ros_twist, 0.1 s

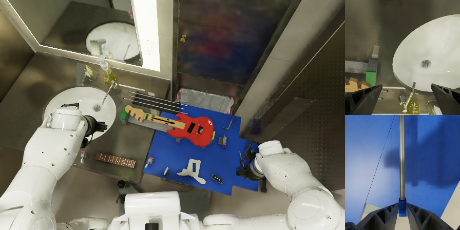R 233 -399 66, -2 -1 -100, 10 -100 1, 7. L 428 277 222, 41 7 -91, 8 99 11, 58. Camera 40 -39 1083, 44 -2 -90, -2 -100 1

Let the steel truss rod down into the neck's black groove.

right_twist: {linear: {x: 0.054, y: 0.079, z: 0.046}, angular: {x: -0.01, y: 0.04, z: 0.29}}
right_gripper: {position: 0.000}
left_twist: {linear: {x: 0.000, y: 0.000, z: 0.000}, angular: {x: 0.00, y: 0.00, z: 0.00}}
left_gripper: {position: 0.059}
